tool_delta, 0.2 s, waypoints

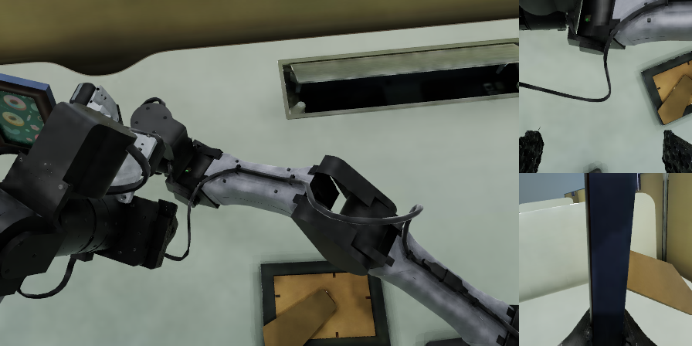R -314 699 406, -97 -3 23, 22 14 97, 13. L -136 564 210, 23 91 36, 94 -10 -33, 77. Camera 855, 0 90 43, 100 0 0

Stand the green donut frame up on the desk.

R454513509504493522487 L500500500500500500499
